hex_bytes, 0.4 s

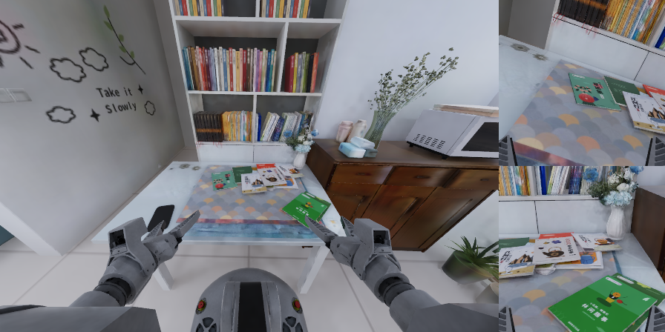R 279 408 341, 0 34 94, 100 1 0, 119. L -232 407 334, 1 34 94, 95 -31 10, 119. Base. Camera 609, 1 49 87, 100 -2 0

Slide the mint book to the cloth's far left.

8008008008008008000288008008008008008000288FC8037FB
